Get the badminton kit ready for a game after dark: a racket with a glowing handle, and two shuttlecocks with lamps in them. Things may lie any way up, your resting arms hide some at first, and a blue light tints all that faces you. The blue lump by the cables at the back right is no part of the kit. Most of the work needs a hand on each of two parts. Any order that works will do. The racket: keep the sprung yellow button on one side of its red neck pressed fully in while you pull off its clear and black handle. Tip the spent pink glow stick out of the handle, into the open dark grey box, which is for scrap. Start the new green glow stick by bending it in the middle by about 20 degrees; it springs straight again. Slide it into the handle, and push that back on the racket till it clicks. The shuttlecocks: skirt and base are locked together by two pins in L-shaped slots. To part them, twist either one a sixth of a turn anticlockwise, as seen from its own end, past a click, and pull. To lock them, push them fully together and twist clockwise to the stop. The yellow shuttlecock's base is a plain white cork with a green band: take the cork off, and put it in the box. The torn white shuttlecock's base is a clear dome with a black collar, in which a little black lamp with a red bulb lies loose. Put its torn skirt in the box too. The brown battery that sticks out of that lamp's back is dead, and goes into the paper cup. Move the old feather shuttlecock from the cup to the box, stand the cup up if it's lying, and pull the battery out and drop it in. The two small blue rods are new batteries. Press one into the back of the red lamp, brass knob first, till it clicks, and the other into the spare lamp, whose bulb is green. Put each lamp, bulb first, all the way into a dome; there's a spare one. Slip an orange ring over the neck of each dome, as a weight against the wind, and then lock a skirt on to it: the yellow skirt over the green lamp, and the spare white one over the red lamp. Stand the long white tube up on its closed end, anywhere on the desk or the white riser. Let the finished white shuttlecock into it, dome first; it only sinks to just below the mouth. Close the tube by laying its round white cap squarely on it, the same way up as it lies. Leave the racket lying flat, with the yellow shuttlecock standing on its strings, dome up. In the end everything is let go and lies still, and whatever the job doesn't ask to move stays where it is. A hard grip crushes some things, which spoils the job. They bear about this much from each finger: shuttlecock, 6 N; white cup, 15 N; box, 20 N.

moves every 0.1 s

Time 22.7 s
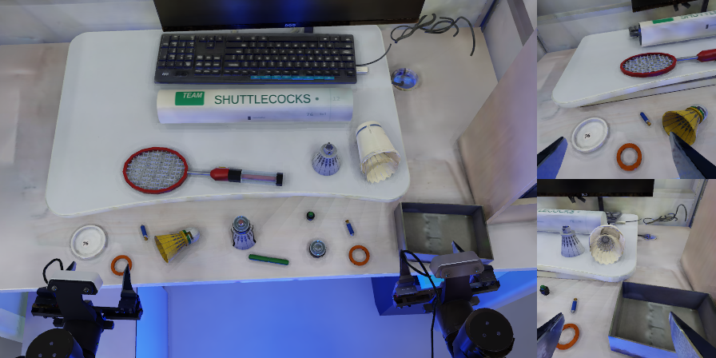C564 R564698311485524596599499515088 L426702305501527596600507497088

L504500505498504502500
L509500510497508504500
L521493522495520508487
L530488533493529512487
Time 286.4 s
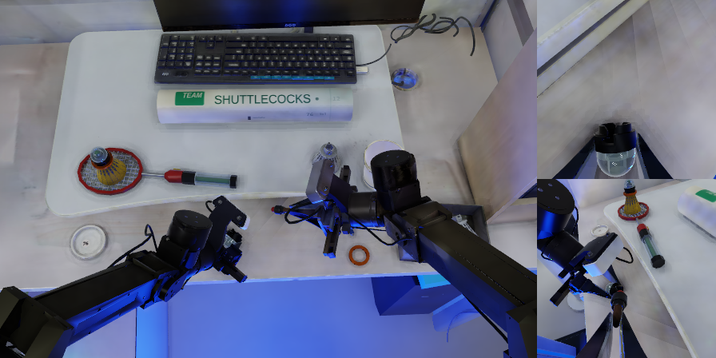C564 R506693326410541516525516596007 L480727324544574550575500434033

L500501502
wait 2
L499502499
L499502499
L499502499
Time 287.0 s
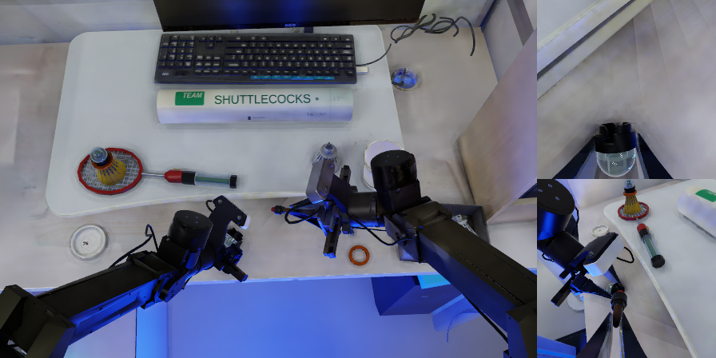C564 R506694326410541516525516596007 L480727325544574551575500434033

L499502499
L499502499
L499502499
hold
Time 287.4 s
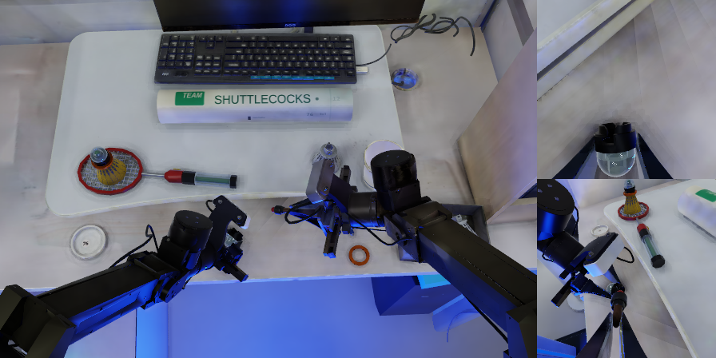C564 R506694326410541516525516596007 L480727325544574551576500434033

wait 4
L499501499499500501518
L499501499499500501518
L499501499499500501515
L502497502
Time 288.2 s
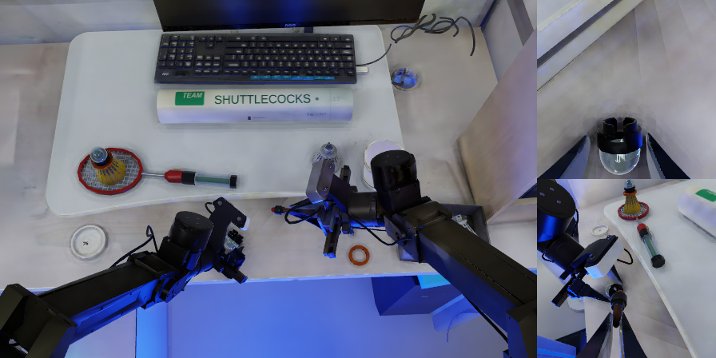C564 R506694326410541516525516596007 L479728324543576550576500435049

L502496502
L502496502
L502495503
R495501501499500501494 L502495503
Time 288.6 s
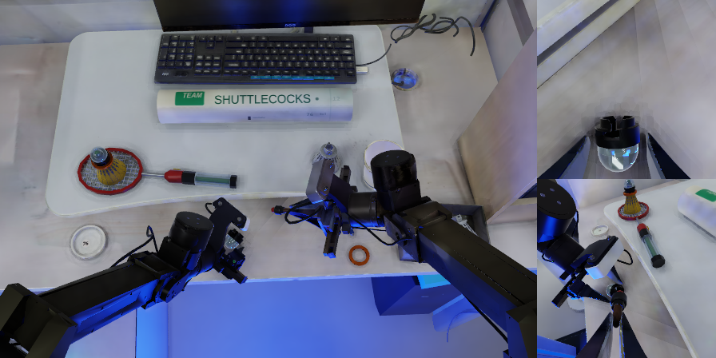C564 R506694326410542516525516595007 L479729324542576549576500435049

R490502502498500502494 L502495503
R477504504496501504494 L500491500
R465504506494502506494 L497487497
R460504509492503507494 L491477492503502499500
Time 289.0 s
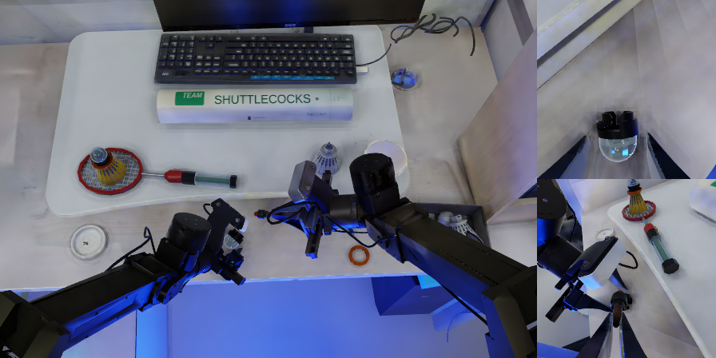C564 R496697326409539512523525594007 L478726322542576550576500435049

R460503511492504508494 L487470488505503499500
R470501509495503506494 L490466494517514501491
R480498508497503504494 L494466501527523504491
R490495507500502503494 L498463508536530505487
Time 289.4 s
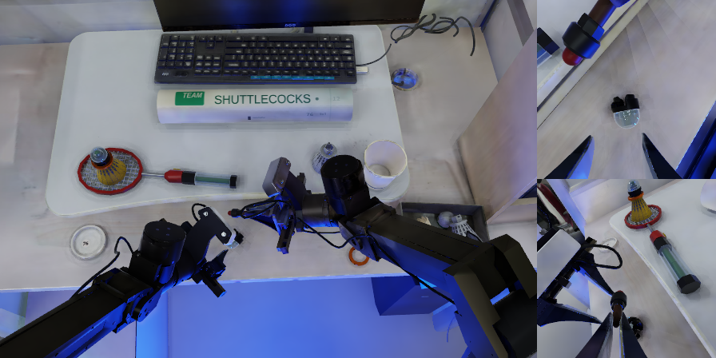C564 R487699327407535511523534591007 L473718319547569555567512426042

R496496505 L501458511540533505491
R499496504 L501457510541534505495
R499497503 L501457507541534506500
R499497503 L504465506535528505500
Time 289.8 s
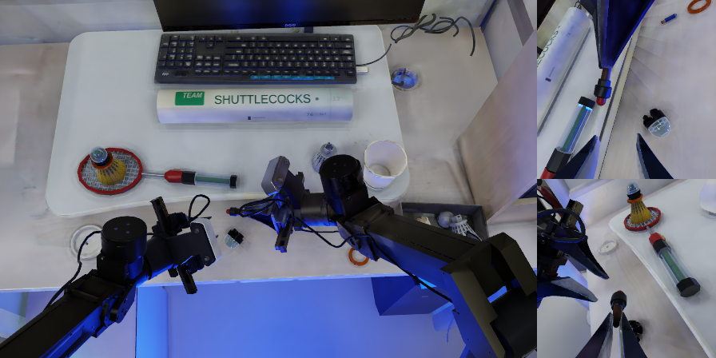C564 R486699328406534511523534591007 L472704323568545558529556422033

R499497503 L508472506528523503500
R499497503 L510483507517514501500
R499497503 L511489507511507500500
R499497502 L508492505506503499500
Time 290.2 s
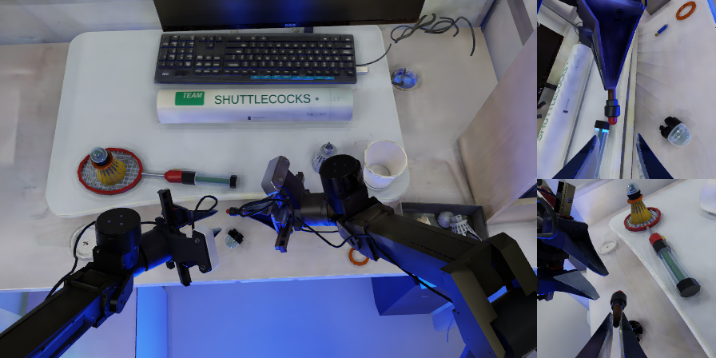C564 R486699328406534511523534591007 L474702325575538553515569429033

R499497503 L504491504505502499500
R499497503 L502490504504501499500
R499497503 L502491503503501499500
R499497503 L502492502503501499500
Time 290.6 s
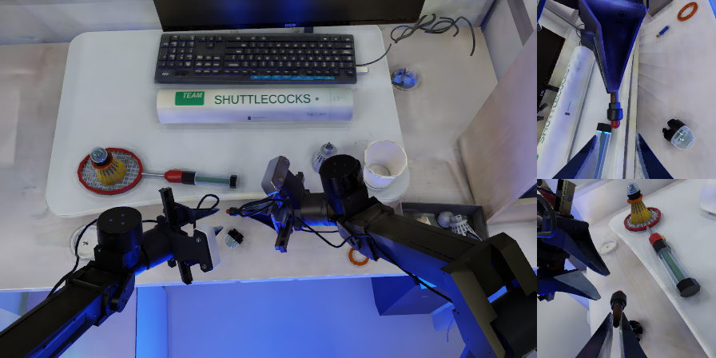C564 R486699328406534511523534591007 L475701326576538554515569430033

R499497503 L501493502503501499500
R499498502 L501493502503501499500
R499498502 L501492502503501499500
L501493502503501499500
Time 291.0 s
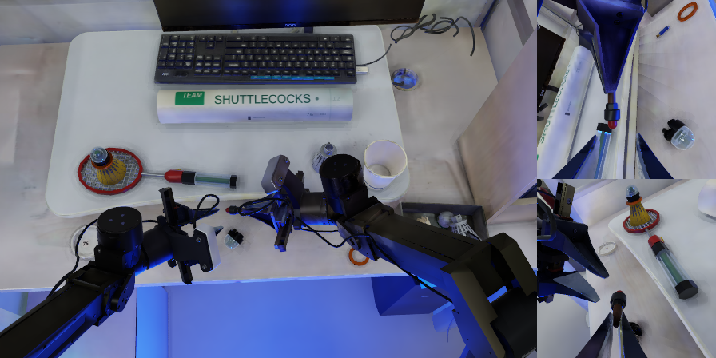C564 R486699328406533512524534591007 L475701326576538554515569430033

L501493502503501499500
L501493502503501499500
L501493502503501499500
L501493502503501499500
L502493501
L502495501
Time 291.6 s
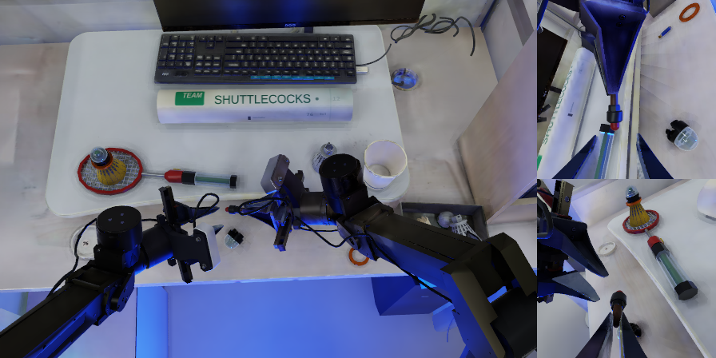C564 R486698329406533512524533591007 L475700326576536554515570431033

L501497500
L501497500
L501497500
L501497500
L501497500
L501497500
L501498500
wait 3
L505500503
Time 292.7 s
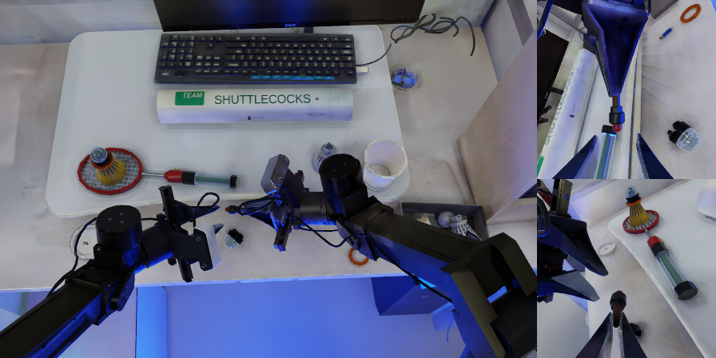C564 R486698329406533512524533591007 L475699326576536554515571431033

L510502506500499501500
L513504509
L512506511
L509505510
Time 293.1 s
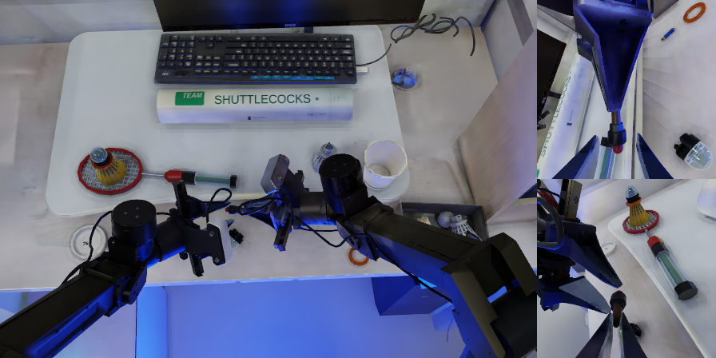C564 R486698329406533512524533591007 L480701329576537553514571431033

L507504508
L504502505
L501502503
L499501502
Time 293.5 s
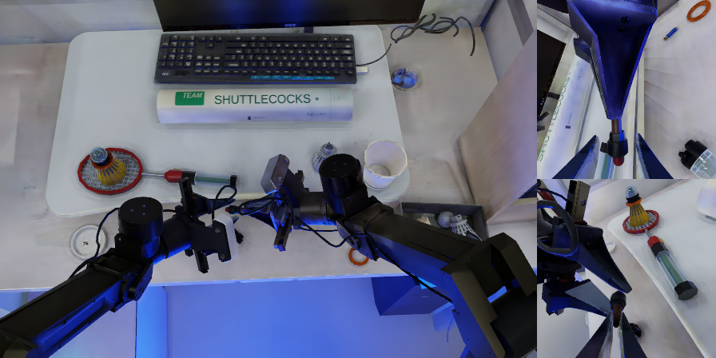C564 R486698329406533512524533591007 L481701331576536554514572432033

hold
hold
hold
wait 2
L498501501
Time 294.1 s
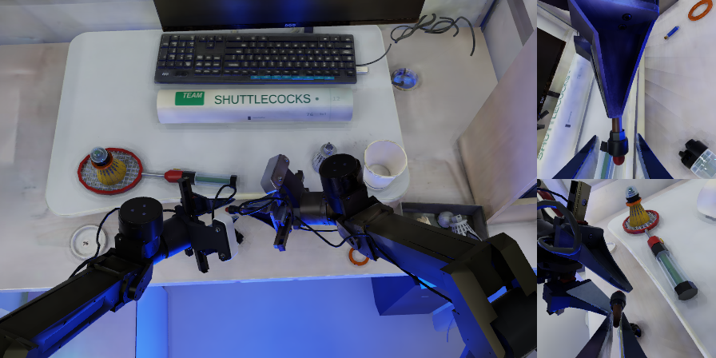C564 R486698329406533512524533591007 L481702331576537554515571431033

hold
hold
hold
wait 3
L501500499500499500468
